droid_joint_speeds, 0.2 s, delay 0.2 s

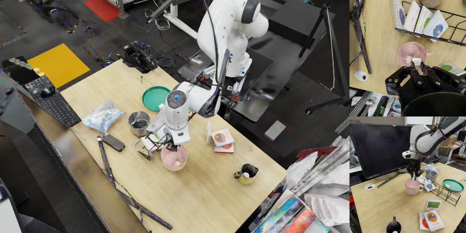R joints 9 33 2 -99 -1 132 -90, 661 122 143, 0 0 -100, -98 -17 0, 25. Camera 1074 466 1150, -44 -37 -82, -65 76 0

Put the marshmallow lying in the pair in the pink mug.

[0.00, 0.21, 0.00, 0.02, -0.01, 0.19, 0.01, 0.72]
